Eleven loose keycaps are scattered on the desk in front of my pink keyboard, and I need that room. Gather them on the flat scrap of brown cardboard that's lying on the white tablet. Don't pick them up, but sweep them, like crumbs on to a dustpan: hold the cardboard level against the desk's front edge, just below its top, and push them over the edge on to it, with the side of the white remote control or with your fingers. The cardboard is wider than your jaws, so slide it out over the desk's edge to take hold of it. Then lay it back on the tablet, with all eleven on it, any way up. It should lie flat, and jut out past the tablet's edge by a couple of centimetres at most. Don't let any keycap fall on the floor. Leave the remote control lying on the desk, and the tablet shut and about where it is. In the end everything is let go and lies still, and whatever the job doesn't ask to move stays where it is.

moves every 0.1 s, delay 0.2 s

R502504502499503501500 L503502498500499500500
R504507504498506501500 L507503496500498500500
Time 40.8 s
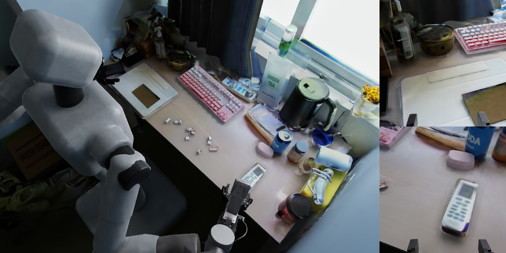C559 R544729321535558574590501457070e442706268 L412731463585528544546502411071e324682363

R508514510497511503500e495497499 L516505490499495500495
R512520513495516504500e496501504 L522507486499493500495
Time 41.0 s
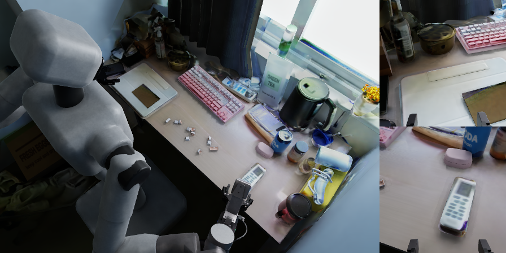C559 R545731321537560572589501454070e442706268 L413731462585528545547503412071e325682362

R509525516494516505500 L531510480498491500491e507500490
R511522518495517504500 L536513478497489500494e506502494
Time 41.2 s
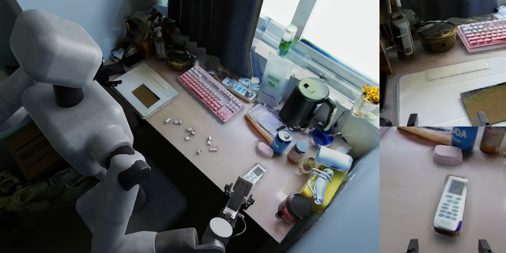C559 R547734323543563565583501445070e441706269 L416733461582529549550503414068e327682360

R509515515497512503500 L540513472497490500491
R505508513499507501500 L540513473497490499494
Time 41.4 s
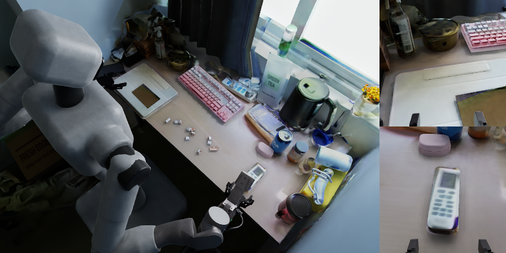C559 R550740325548567556575500434070e440708271 L421736458578530555557503418063e329683357

R503503506499504500500 L535510479497490498492e512515497
R500500505 L530509482497492499495e505515506
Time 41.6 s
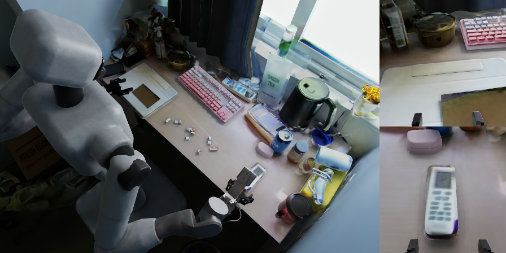C559 R551742327551569551570500429070e441711275 L428739452573532560563503422058e332684355

R500499502 L523507485498496500500
L515504490
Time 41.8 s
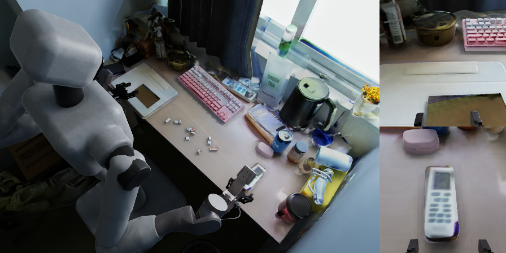C559 R552743328552570549569500427070e441711276 L434741449568533566569502428054e335687354

L506502496e496506509
L502501498e493503511
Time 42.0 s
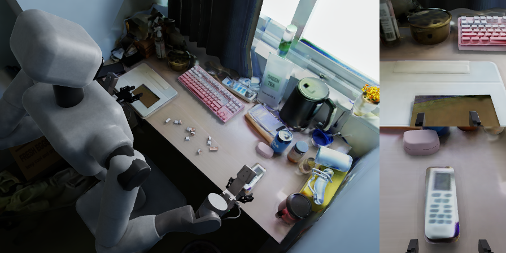C559 R552743328552570549569500427070e441711276 L438742446567534567571501429052e335689355

L502500499
hold
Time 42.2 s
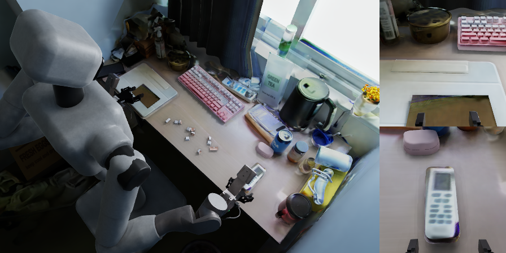C559 R552743328552570549569500427070e441711276 L439743446566534567571500430052e335690355

hold
hold
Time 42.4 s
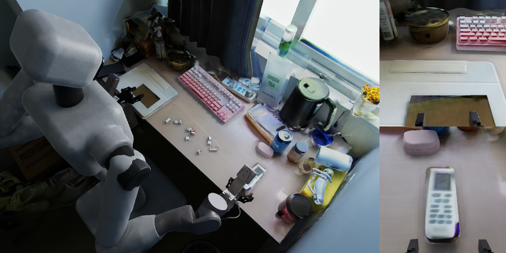C559 R552743329552570549569500427070e441712276 L439743446566534567571500429052e335690357

R502502503 L505503504499499502500
R504505505500499500500 L509505509497499503500
R508511511500498501500 L519506519494500505500e508531526
R512515515500497500500 L526507528492500508500e515543537
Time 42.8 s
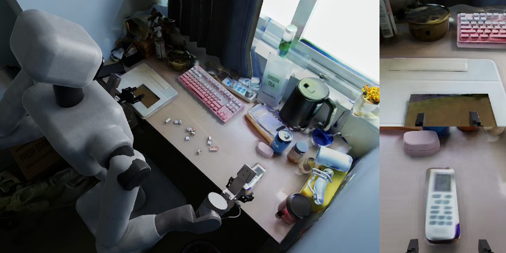C559 R552743329552570549569500427070e441712277 L440744447565536567571501430052e335692358

R512516516500497500500 L531505531493501508500
R510517514500497500500 L530506530493500507500
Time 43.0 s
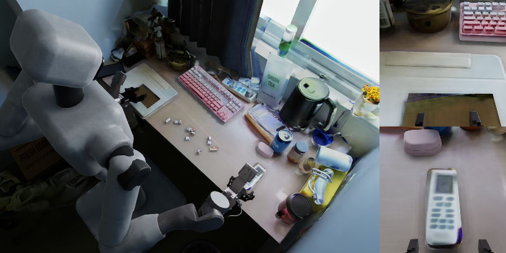C559 R554746331551570550570500428070e444713277 L443748450562545564572500430052e338698362

R507515509 L522509524493500506500
R505514505 L518508519494500505500e523524531
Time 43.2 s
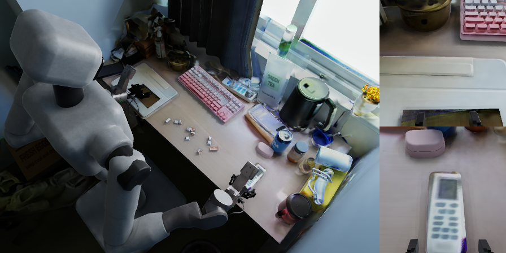C559 R556749335550570551571500430070e446714278 L449750456559553561571501430052e344707368

R503513502 L510508511497500503500e509514526
R502512502 L506504507500500502500
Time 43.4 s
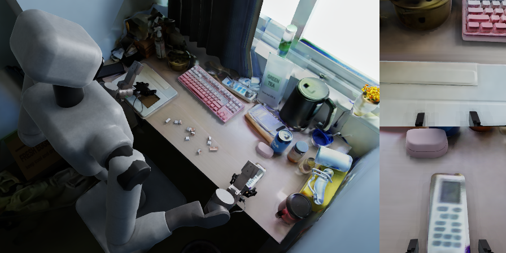C559 R557752336550570551572500430070e448715279 L453753460557559557571500430052e350713373

R501509501 L502505502
R501506501 L501504500
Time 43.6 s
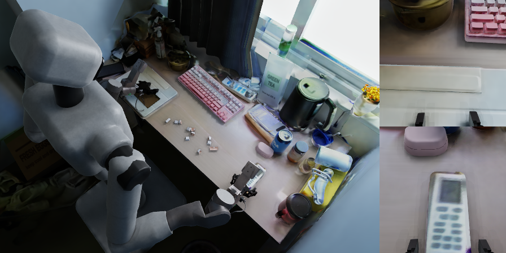C559 R558754337550570551572500430070e448715279 L454754462556561557571500430052e352716378

R500503500 L500504499e495499507
L499504498e494499507
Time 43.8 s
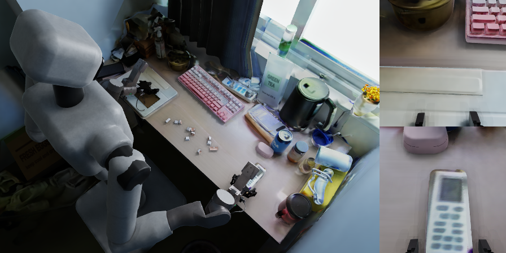C559 R558756337550570551572500430070e448715280 L455754462555561557571501430052e352716379

L499504498
L499504498
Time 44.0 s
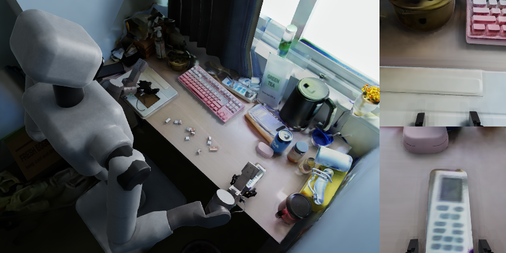C559 R558756337550570551572500430070e448715280 L455754462555560557572500430052e352716380

L499504498
L499503498
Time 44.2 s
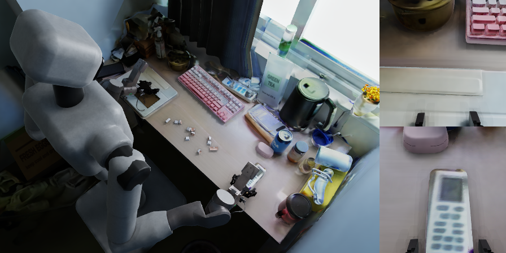C559 R558756337550570551572500430070e448715280 L455754462555560557571501430052e351716380

L499503498
L499503499
L499503499
L499503499
L499503499
L499503499
L499503499
R500500500500500500467 L498502497
R500500500500500500467 L497502496
R500500500500500500460 L493501492
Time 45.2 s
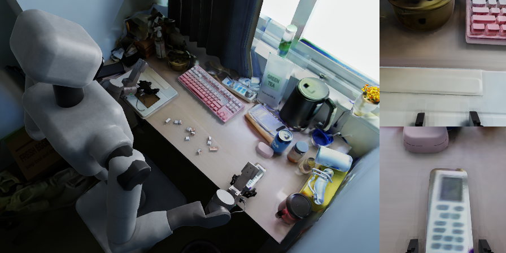C559 R558756337550570551572500431065e448715280 L455754462555560557571501430052e351716380

R500500500500500500460 L489501489500499500500e486492497
R500500500500500500460 L485501488500496500500e486490492
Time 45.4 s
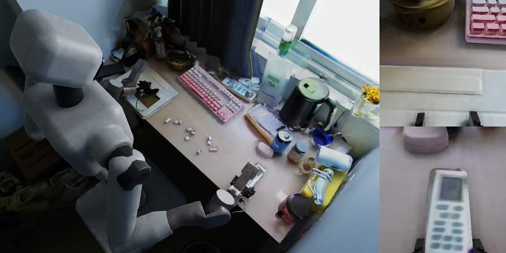C559 R558756337550570551572500431056e448715280 L454754462555560557572501430052e350716380

R500500500500500500460 L484501487500494501500
R500500501 L484501486499493501500
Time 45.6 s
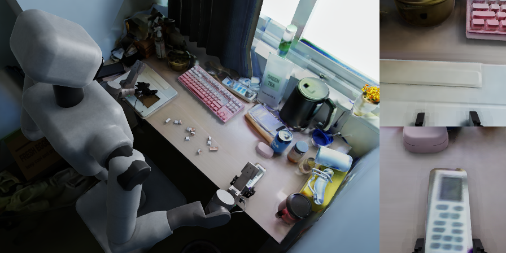C559 R558756337550570551572500431056e448715280 L452754460555560558573501431052e348714379

R499499501 L483501485499492500500
R492496504 L482501485499491500500e490489488
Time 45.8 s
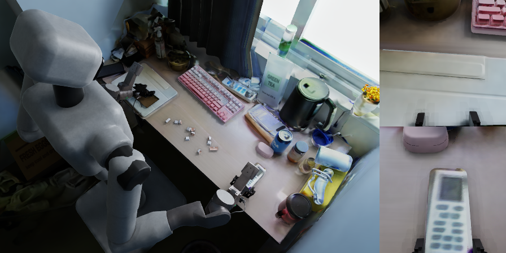C559 R558756337550570551572500431056e448715280 L449754458551560561576501435052e346712375

R485494507 L482502485499491500500e489489492
R475494513501497500490 L483502486499493500500
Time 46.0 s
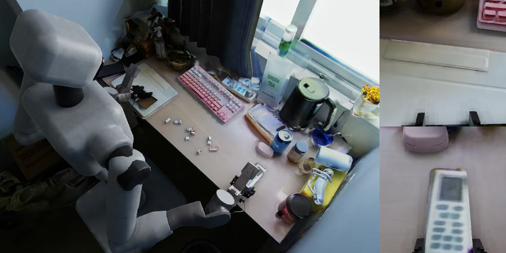C559 R557756337550570551572500430056e447715280 L445754455548560564580501440052e345710372

R468496516500495500490 L483502485499492501500
R462498518500495500490 L483502486499492501500
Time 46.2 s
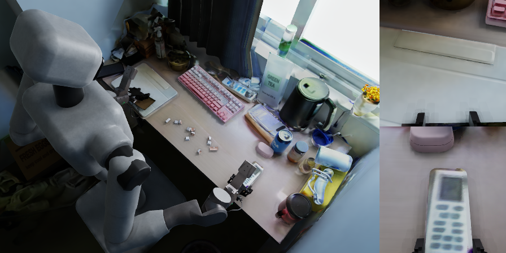C559 R554755339550570552572500431056e445715280 L442754453544560567583501445052e343708370

R460499519500495500490 L484502486499492500500e491492498
R460500519500495500490e476484489 L488502490499494500500e489495507
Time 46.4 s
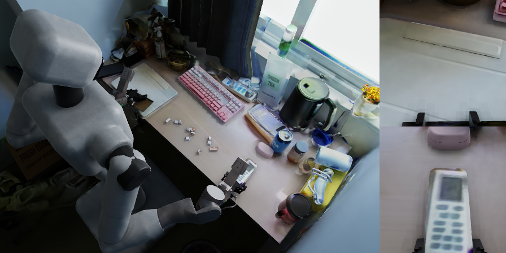C559 R547755342548570553574500433056e440713280 L439754451540560570586501450052e343706367

R462500518500495500490e480482486 L493502492
R467502515500496501490 L497500496501500499500
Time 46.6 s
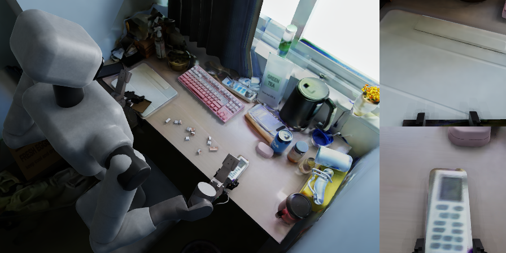C559 R540755345546570555576500435056e434711279 L436753449536560572589501455052e341705366

R473503513 L498498498503501498500
R482502509 L496492498506504490494e473484516
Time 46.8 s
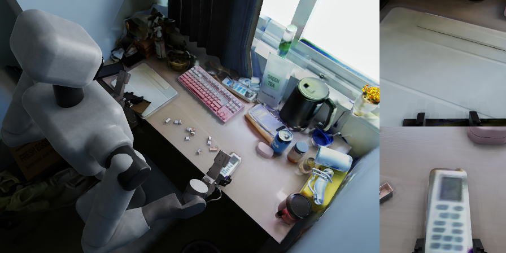C559 R533755348545570556578500438056e431707277 L435753448535560572590500456052e340704367

R488501507e499491487 L493486498508506483494e462473519
R495500503e506492484 L484485495505506475485
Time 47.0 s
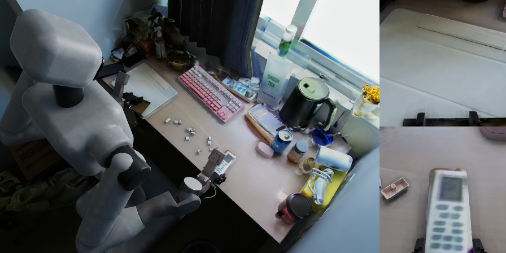C559 R528756350544570556579500438056e428705276 L435753447539556573589498455051e337702369

R497500502 L478486492499505469488
L471489491496505469483
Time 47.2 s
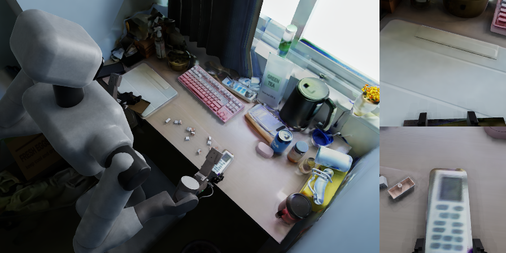C559 R526756351544570556578501438056e427704274 L434750446550546574586486450045e329696372

L471490491494506468489
Re506496490 L473496492489508471490
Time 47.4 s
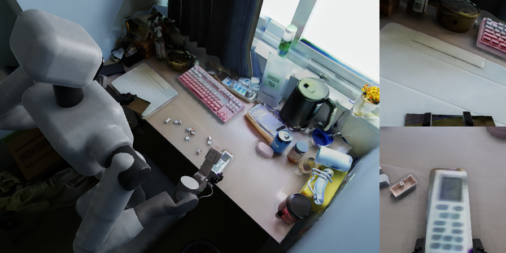C559 R526756351544570556579500438056e428703273 L430747444562534571578464448035e321687376

Re508496489 L475501492485511475495
L478503492481514476500
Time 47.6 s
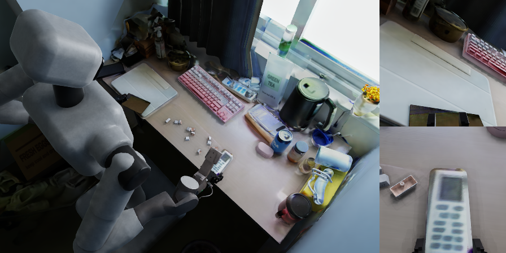C559 R526756351544570556579500438056e429703272 L424746442572522566564443449026e316680383

L478505491479516477500
L480508493477515478500
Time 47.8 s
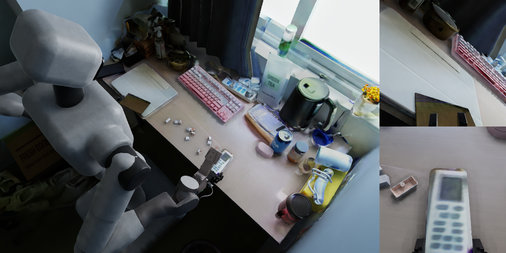C559 R526756351544570556579500439056e430702271 L419747440580516558549426453023e313676393

L481510496476514479500
Re506496491 L489512499477511483500
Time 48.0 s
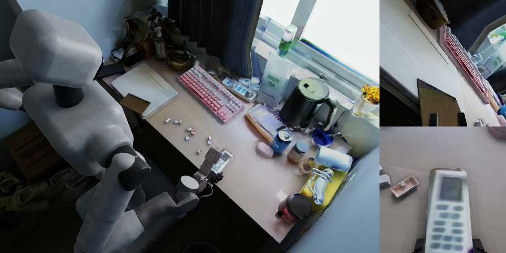C559 R526756352544570556579500439056e430702271 L415748437588511546530412463023e312673400

Re506496491 L496514502477508486500
L502510502483505490500
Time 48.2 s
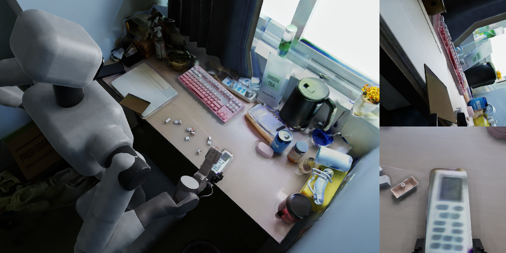C559 R526756352544570556579500438056e430702270 L412751435593505536514403478023e312674403

L503507503490503494500
L504502502496502497500
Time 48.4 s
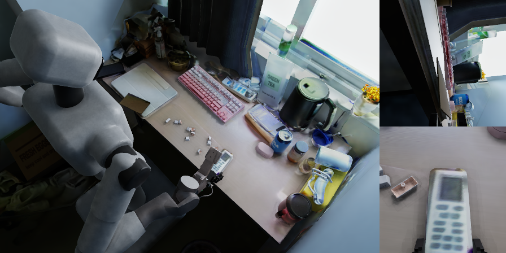C559 R526756352544570556579500439056e431702269 L411754435595502531505400494023e313677406

L503499501
L503497501
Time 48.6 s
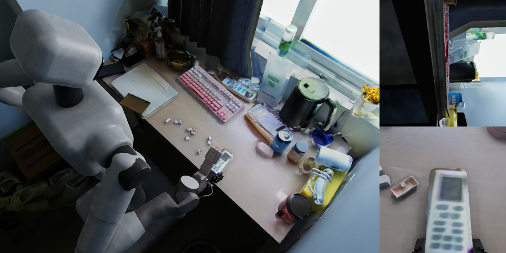C559 R526756352544570556579500439056e431702269 L411756436596501529501400500023e314679406

L503497501
L503497501
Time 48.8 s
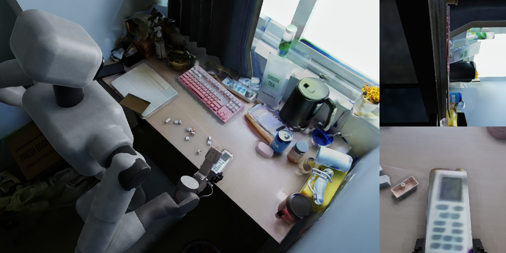C559 R526756352544570556579500439056e431702268 L411756436596501529501400500023e314679407

L503497500
L503497500
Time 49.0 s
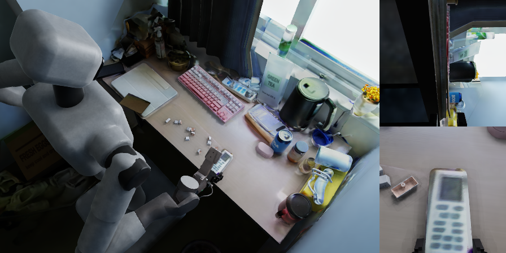C559 R526756352544570556579500439056e431701268 L411756436596501529501400500023e314679407

L502498501
hold
hold
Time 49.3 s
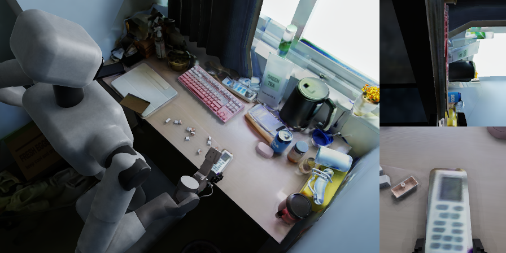C559 R526756352544570556579500439056e431701268 L411755436596501529501400500023e314679407

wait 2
R497500503 L503500501
R495500506 L506500502
R490500513 L512500504500501500495
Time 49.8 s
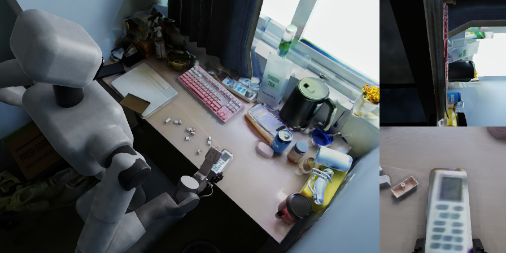C559 R526756352544570556579500439056e431701268 L411755436596501528501400500023e314679407

R487500518 L516500505500502500495
R485499524 L518499505500502499493
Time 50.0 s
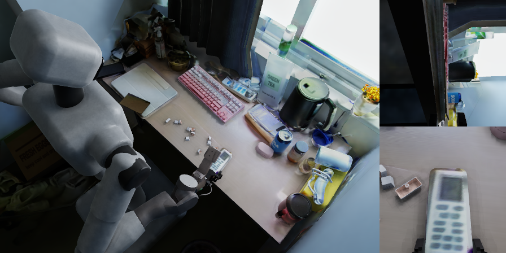C559 R525756353544570556579500439056e431702269 L413755437596501528501400499022e315680407

R486499525501499500490e503505503 L517499505500501499495
R485499526e505505502 L512499503500501500493
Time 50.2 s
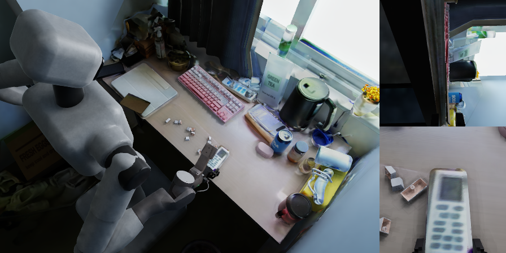C559 R522756357544570556579500438056e430702270 L416755438596501527501400499018e315681408

R485499525500498500490 L508499501499501500495
R484499525501497500490 L504500500499500500493e501503496
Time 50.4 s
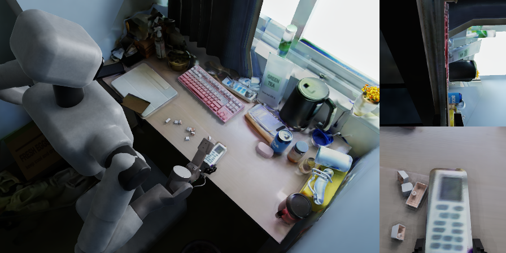C559 R519756362544570556579500439056e430703271 L419755439596501526501400499014e316682409

R485499524 L501500500500500499495e500503495
R485500523500498500490 L500500500500500499493
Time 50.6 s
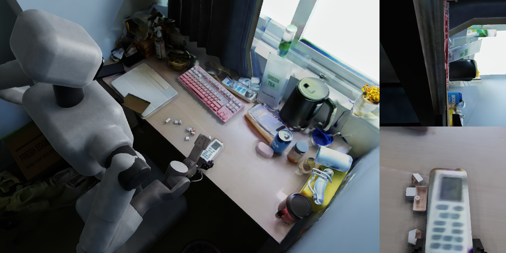C559 R516756366543570557580500440056e431704271 L421755439597501526501400500010e316683409

R484500522500497501490 L499500500
R484499521501496501490e509505501 L498497498
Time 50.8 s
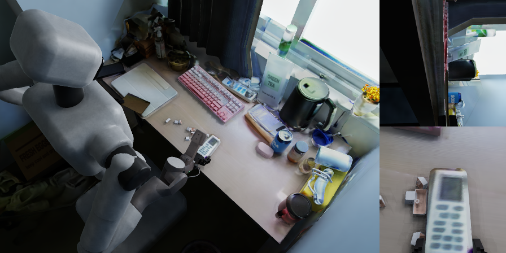C559 R513756371542570558581500441056e431705273 L421755439597500526500400499003e316683408

R484500519500495500490e511505499 L497495496
R483501517500493500490 L501493488500502500500
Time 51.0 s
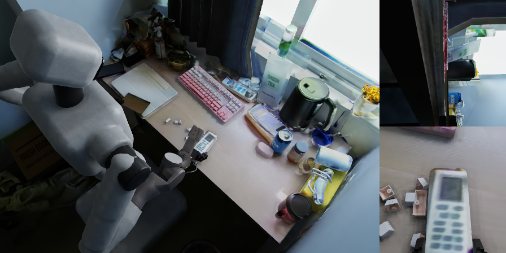C559 R510756375541570559582500443056e432706274 L421755439597500526500400499002e316683408

R483501516500492500490 L504492480499503500499
R484501511500490500490 L511496468499506500499
